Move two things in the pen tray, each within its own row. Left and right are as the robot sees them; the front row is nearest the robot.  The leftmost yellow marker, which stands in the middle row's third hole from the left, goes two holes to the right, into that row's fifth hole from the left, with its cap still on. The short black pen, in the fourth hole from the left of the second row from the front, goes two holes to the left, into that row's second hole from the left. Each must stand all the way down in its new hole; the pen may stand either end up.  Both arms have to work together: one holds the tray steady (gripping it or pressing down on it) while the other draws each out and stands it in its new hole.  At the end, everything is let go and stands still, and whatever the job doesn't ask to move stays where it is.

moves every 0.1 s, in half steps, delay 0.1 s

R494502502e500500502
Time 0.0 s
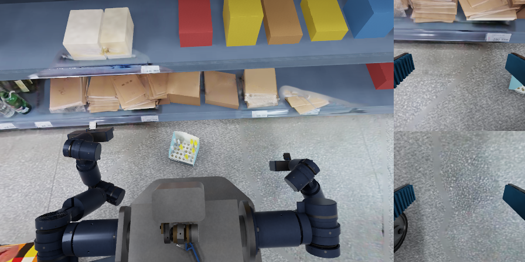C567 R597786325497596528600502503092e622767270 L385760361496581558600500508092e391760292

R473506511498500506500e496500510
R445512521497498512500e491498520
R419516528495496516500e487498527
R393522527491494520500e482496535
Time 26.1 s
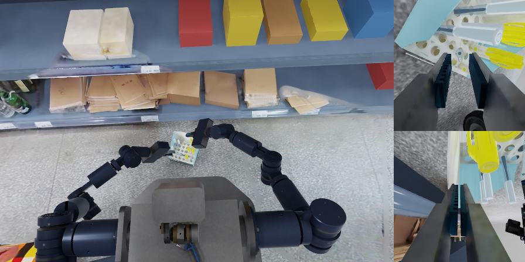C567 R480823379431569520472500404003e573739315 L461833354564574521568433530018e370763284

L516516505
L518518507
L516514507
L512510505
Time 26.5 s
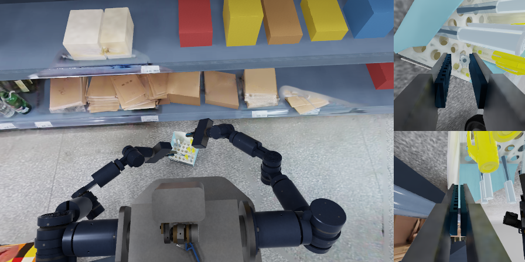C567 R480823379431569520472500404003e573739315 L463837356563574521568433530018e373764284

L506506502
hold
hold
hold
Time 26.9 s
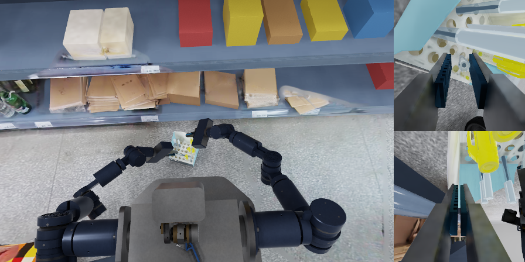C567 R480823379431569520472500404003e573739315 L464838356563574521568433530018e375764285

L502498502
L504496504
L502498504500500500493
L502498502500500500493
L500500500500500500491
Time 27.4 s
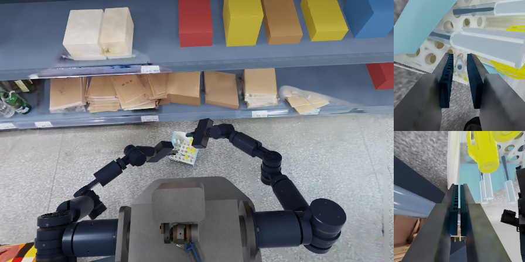C567 R480823379431569520472500404003e573739315 L465837357564574521568433530013e375764286

L500500500500500500492
L500500500500500500494
L500500500500500500495
L500500500500500500495
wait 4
L498492502500500504493
L496484502500500510493
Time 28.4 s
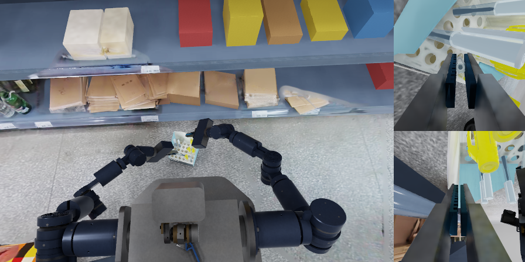C567 R480823379431569520472500404003e573739315 L465837357563575521569434531008e376763286

L496478504501500516493
L496474502503500520493
L498466502503502522493
L498462502501502524493e537498514
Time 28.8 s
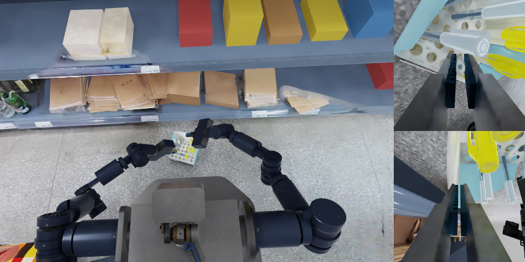C567 R480823379431569520472500404003e573739315 L464832357553582522576442530008e377763288

L504456504501500528493e553496519
L508452502501500530493
L508462504507518530493
L506476506511534527493e545480528
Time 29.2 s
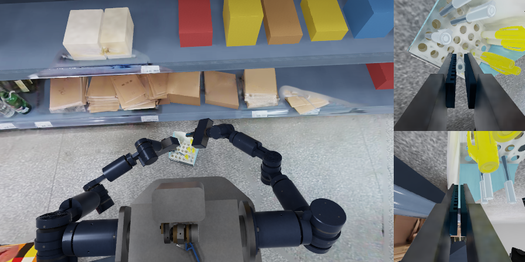C567 R480823379431569520472500404003e573739315 L465823357534592521589461525008e387759294

L504486506511540525493e541484520
L504490506509544524493
L504490506509546524493
L504490508511546523493e535484514
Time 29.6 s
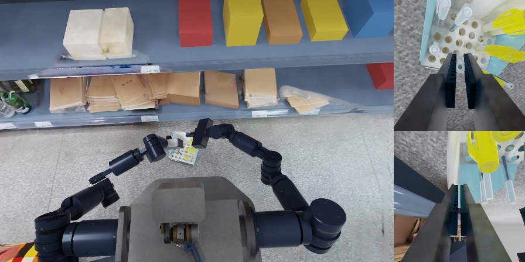C567 R480823379431569520472500404003e573739315 L465821359524595519597477495008e394755299

L504492508511548523493e540492504
L504494504509546522493
L502496502509540522493
L502496504509534518493
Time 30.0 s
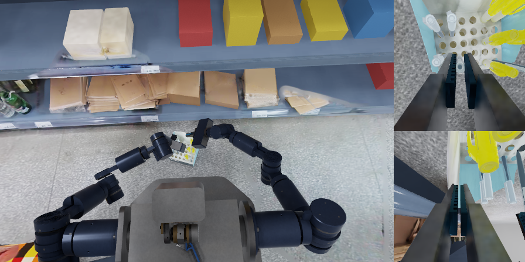C567 R480823379431569520472500404003e573739315 L466819360514597520592495460008e400752302

L504506502506520510493e529512483
L504512502e529524471
L502512496
hold
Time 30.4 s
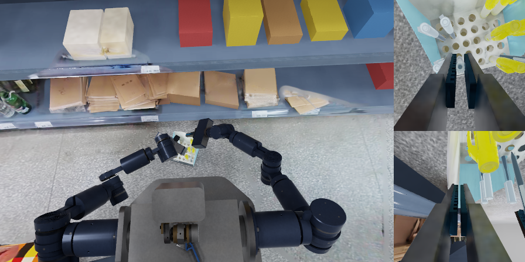C567 R480823379431569520472500404003e573739315 L467820360510597522586503449008e404752301

hold
hold
L498506502500500500506
L494512502
L496518502
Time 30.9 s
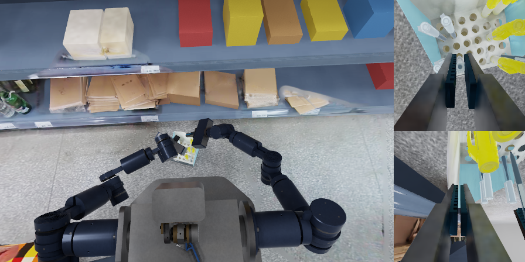C567 R480823379431569520472500404003e573739315 L466821360510597522586503449008e405753301

L498522502e511512484
L500520500e513512485
L504520496
L502512498
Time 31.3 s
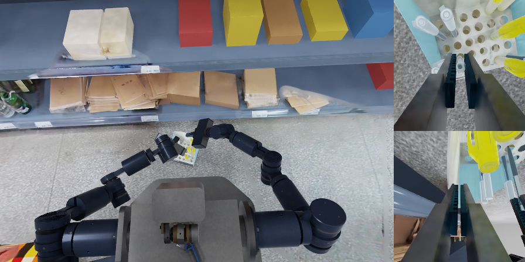C567 R480823379431569520472500404003e573739315 L466826360509597522586503449008e406754299

hold
hold
hold
Re502500500 Le494494508
L502512502
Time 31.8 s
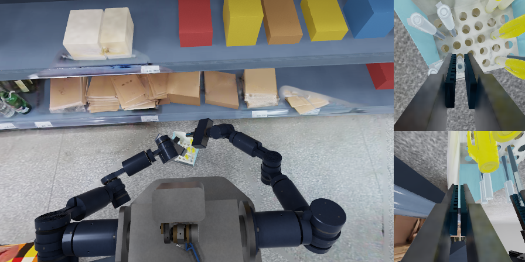C567 R480823379431569520472500404003e573739315 L466827360510597522586503449008e406754298

L502524502
L502532500
Re502500500 L500518500e498496504
L500520500
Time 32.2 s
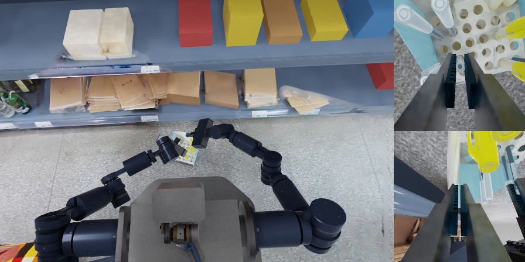C567 R480823379431569520472500404003e573739315 L466832360509597521586503449008e406754299

L500522500
L500518500
L500510498
hold
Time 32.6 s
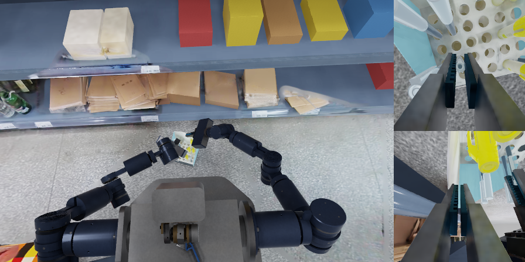C567 R480823379431569520472500404003e573739315 L466835361510597522586503449008e406754299

hold
hold
L500500500498500500514
L500500500500500500508
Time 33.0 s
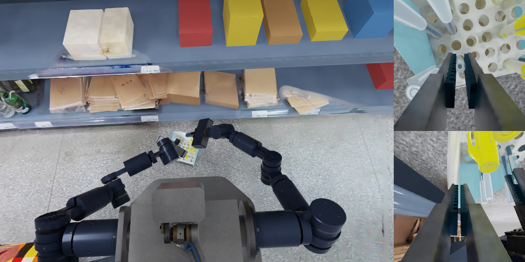C567 R480823379431569520472500404003e573739315 L466835361509597521586503449012e406754299

hold
hold
hold
hold
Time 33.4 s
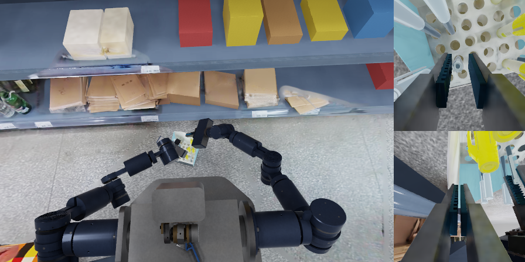C567 R480823379431569520472500404003e573739315 L466835360510597521586503449017e406754299

hold
R500500500500500500520 L500488502
R500500500500500500520 L498476504
R500500500500500500507 L500458502
L502442500
R500484500 L500436500e510502494
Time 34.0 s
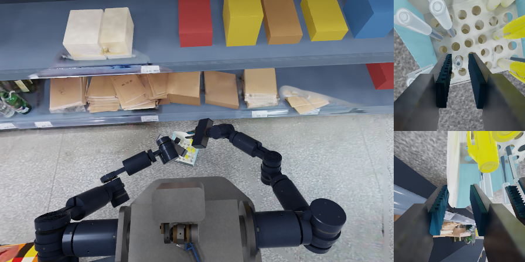C567 R480823379431569520472500404023e574738316 L466829361510597522586503449017e406753299

R500470500 L498432502e514502493
R504458500 L496442502
R512454501 L496448502
R522452499e557480519 L496462502
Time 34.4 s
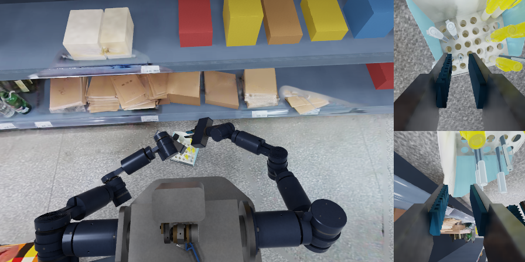C567 R480816378431569519472498404023e581734320 L466814361509597522586503449017e407753300

R528450497e561484513 L496476502e508500496
R522464499 L498490502e508504494
R516478501
R508490498
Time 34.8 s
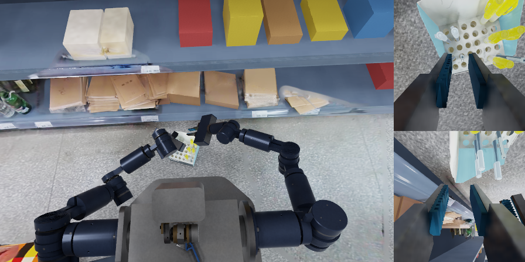C567 R484808377430569520472499404023e590731322 L465811361510597522586503449017e408752300

R504496500e504508496
Re500510494
hold
hold
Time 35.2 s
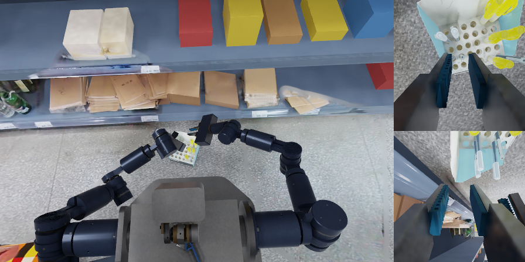C567 R485807377431569520472500404023e591731322 L465811361510597522586503449017e408752300

hold
hold
hold
hold
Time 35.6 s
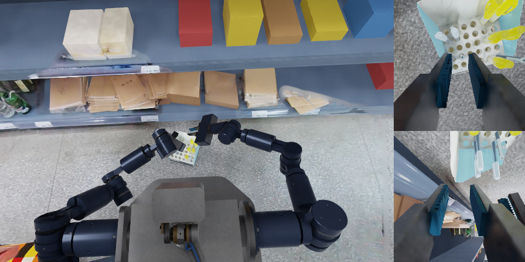C567 R485807377431569520472500404023e591731322 L465811361510597522586503449017e408752300

hold
hold
hold
hold
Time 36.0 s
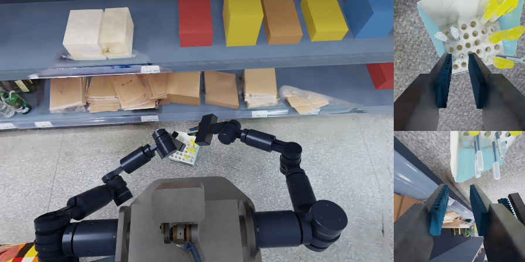C567 R485807377431569520472500404023e591731322 L465811361510597522586503449017e408752300

hold
hold
hold
hold
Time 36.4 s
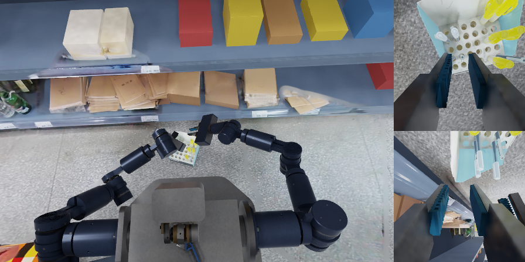C567 R485807377431569520472500404023e591731322 L465811361510597522586503449017e408752300

done
